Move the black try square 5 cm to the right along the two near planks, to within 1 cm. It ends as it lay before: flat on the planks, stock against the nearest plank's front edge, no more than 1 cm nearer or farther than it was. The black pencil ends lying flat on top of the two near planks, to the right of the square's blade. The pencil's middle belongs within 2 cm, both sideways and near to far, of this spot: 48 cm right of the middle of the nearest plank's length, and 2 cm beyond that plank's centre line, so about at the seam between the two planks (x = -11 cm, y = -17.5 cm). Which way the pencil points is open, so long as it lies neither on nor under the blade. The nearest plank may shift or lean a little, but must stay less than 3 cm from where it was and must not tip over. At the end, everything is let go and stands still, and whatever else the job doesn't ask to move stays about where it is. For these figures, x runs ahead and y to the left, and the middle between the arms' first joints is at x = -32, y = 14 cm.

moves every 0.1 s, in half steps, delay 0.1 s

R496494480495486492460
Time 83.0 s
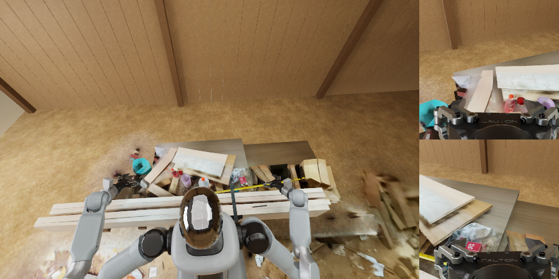C551 R590790390465559573591502542102e597753246 L366754377524560577596499470101e359713230

R493488460491472485460
R497486456491470481460
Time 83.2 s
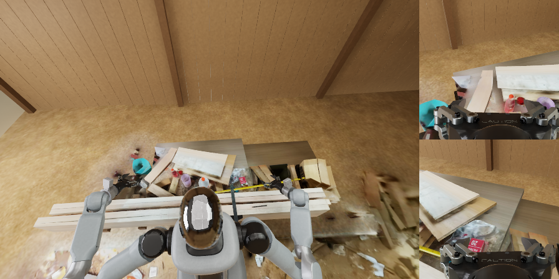C551 R589789385461563567586500551071e600749246 L366754377524560577596499470101e359713230

R494490452491470481460
R492490450491468481464e544424497
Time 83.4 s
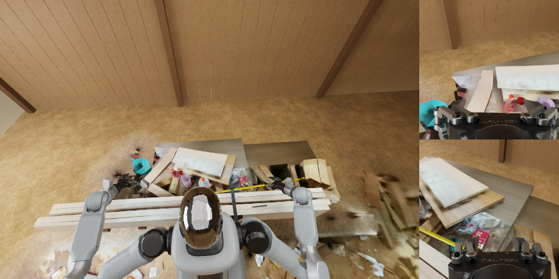C551 R588788380458568560580496560047e605742245 L366754377524560577596499470101e359713230

R494490452491468481477e542424501
R492494450489468481491
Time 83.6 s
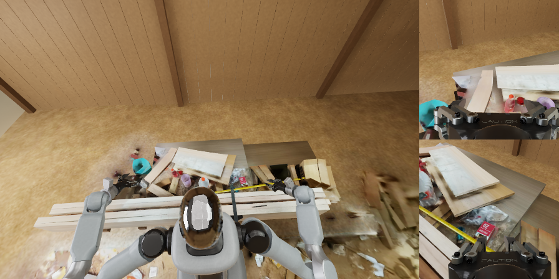C551 R587787375457573553572493569025e609735245 L366754377524560577596499470101e359713230

R492494450489468481500
R492492452491468481500
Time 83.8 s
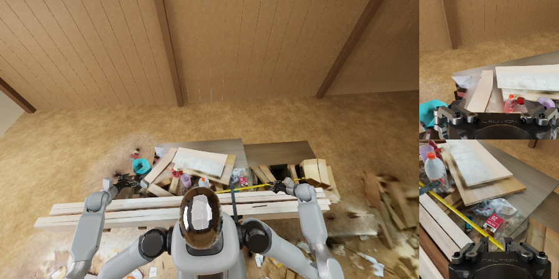C551 R586787369456578544562491578024e611730246 L366754377524560577596499470101e359713230

R492492452491468481500
R490496453491468481500
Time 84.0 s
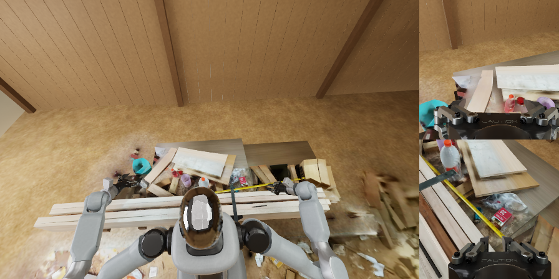C551 R586786364457583536552490585024e613726247 L366754377524560577596499470101e359713230

R490496453491466481500e519446509
R490498451491466481500e519442509
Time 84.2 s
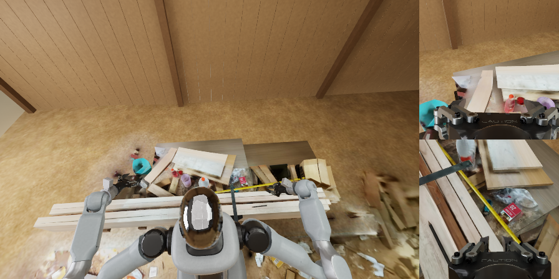C551 R585786359459587528541490591024e615721248 L366754377524560577596499470101e359713230

R490500449489468481500
R490502449489468483500
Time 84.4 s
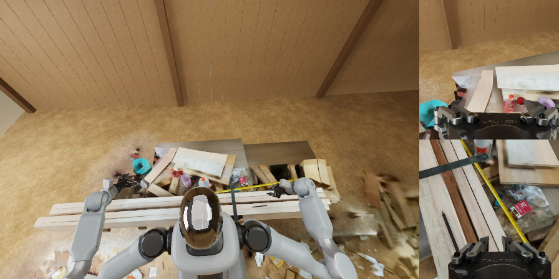C551 R584786353463591520529491595024e616717249 L366754377524560577596499470101e359713230

R490500453491468483500
R494500472495482488500e508458505
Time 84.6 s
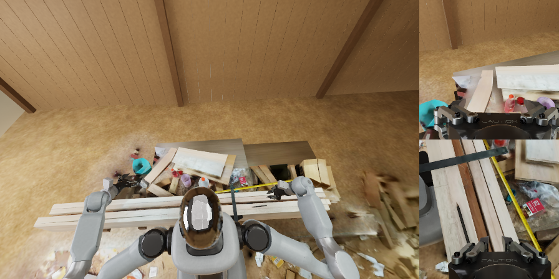C551 R584787348467594512518494598024e617714249 L366754377524560577596499470101e359713230

R492500477495482490500e509452507
R495504466493478488500
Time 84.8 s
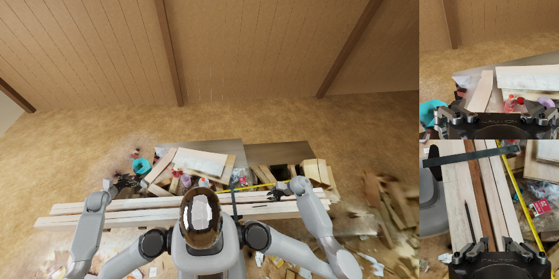C551 R583786346470595509512494599024e618710250 L366754377524560577596499470101e359713230

R494502470493480488500
R495500484496488494500
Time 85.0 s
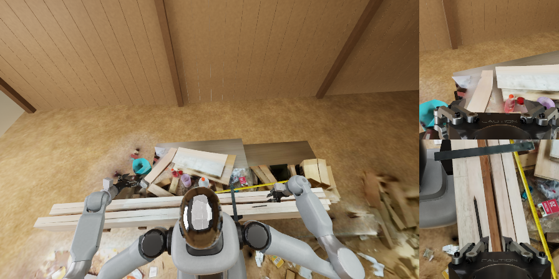C551 R583787342473596504505497600024e618708251 L366754377524560577596499470101e359713230

R495500488498490496500e504468506
R497502484498490494500e504462504
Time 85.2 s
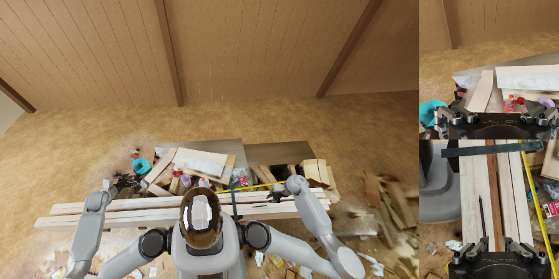C551 R583787341474597503501497600024e619706251 L366754377524560577596499470101e359713230

R496504480495488492500
R497504484498488494500
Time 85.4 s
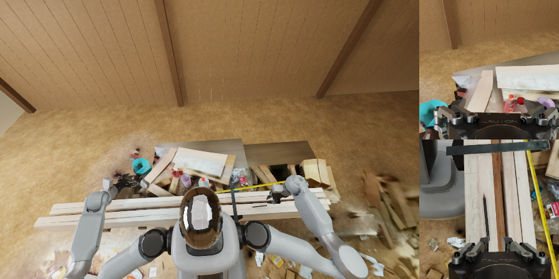C551 R582787339477597501498499600024e619703252 L366754377524560577596499470101e359713230

R497502486498490494500
R497502484498490494500e502474506
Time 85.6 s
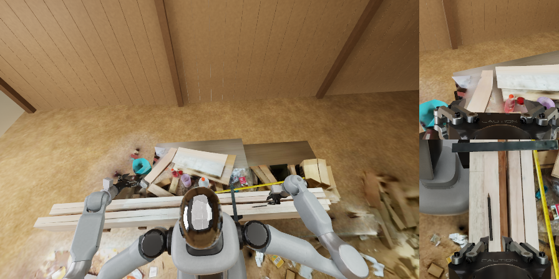C551 R582788338479598499494500600024e619702252 L366754377524560577596499470101e359713230

R495500488498492496500e503470508
R497500492
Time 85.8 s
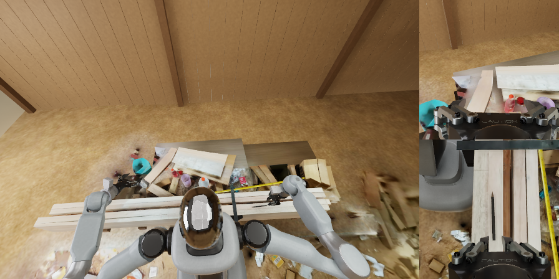C551 R582788336480598498491501600024e619700252 L366754377524560577596499470101e359713230

hold
hold
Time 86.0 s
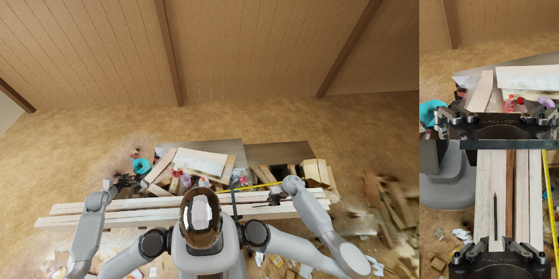C551 R582788336481598497491501600024e619699253 L366754377524560577596499470101e359713230

hold
R472510500
R452518500
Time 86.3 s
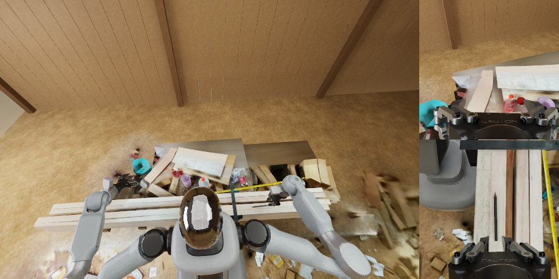C551 R580788337481598498491500600024e620699254 L366754377524560577596499470101e359713230

R458518495498496500500
R476522496
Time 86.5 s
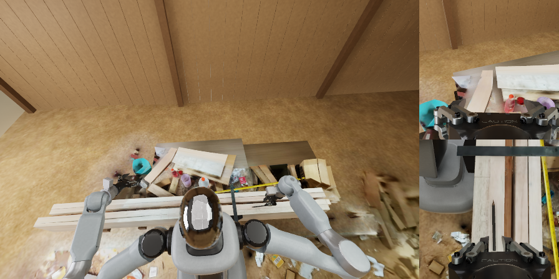C551 R575790336480598497490501599024e620699255 L366754377524560577596499470101e359713230

R486528497
R489528493
